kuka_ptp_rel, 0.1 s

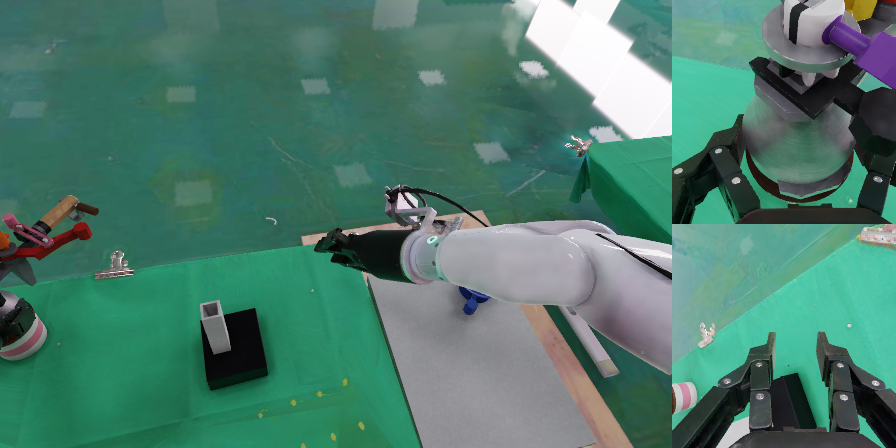R joints 89 -52 -86 60 88 25 -45, 645 -168 181, 62 36 -70, -28 -73 -62, 34. L joints -57 73 24 -35 -148 14 -159, 666 399 91, 80 23 -55, 28 -96 1, 80. Camera 220 -48 763, 63 -19 -75, -20 -98 7

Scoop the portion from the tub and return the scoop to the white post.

R: GRIP(33.8)
L: PTP_REL {A1 -0.27, A2 0.65, A3 -1.94, A4 1.72, A5 2.92, A6 -1.43, A7 -0.99}
L: GRIP(66.3)
